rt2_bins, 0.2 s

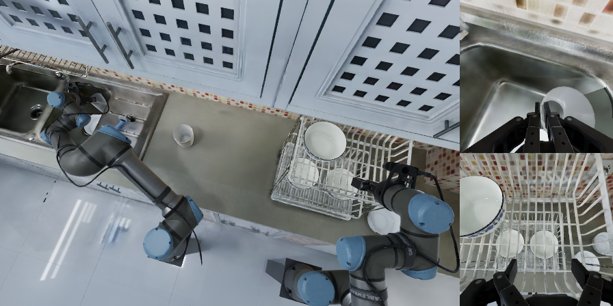R 374 -364 428, 47 0 -88, 1 -100 0, 87. L 625 1016 -21, 52 11 -85, 31 -95 6, 9. Camera 62 36 1261, 33 9 -94, 26 -97 0

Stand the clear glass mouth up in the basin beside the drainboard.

0 128 128 128 128 128 128 0 130 129 119 128 128 128 255
